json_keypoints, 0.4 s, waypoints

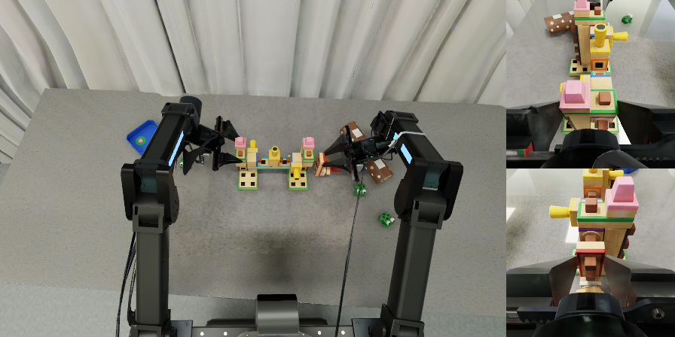R 467 -170 129, -1 86 -51, 100 0 -1, 31. L 489 81 151, -3 -76 -65, -100 3 0, 63. Camera 55 30 936, 43 1 -90, -1 -100 -2
{"right": {"points": [467.4, -273.3, 190.4, 441.4, -170.2, 129.4, 492.0, -170.1, 129.0]}, "left": {"points": [491.6, 171.9, 229.1, 446.9, 82.3, 150.9, 530.2, 79.6, 150.9]}}

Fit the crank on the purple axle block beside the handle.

{"right": {"points": [466.3, -268.5, 189.8, 456.3, -163.2, 132.3, 476.3, -163.3, 132.1]}, "left": {"points": [491.7, 172.2, 229.1, 467.1, 82.0, 151.0, 510.0, 80.5, 150.9]}}
